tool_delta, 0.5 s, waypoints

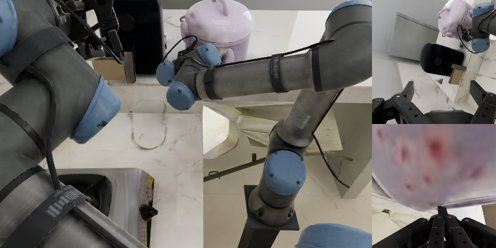R 133 686 918, 62 45 64, 57 -82 2, 0. L -181 271 544, 8 42 90, 30 86 -42, 88. Camera 761, 0 73 69, 100 0 0

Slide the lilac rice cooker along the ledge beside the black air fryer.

R511499506500500500501 L500500500500500500499
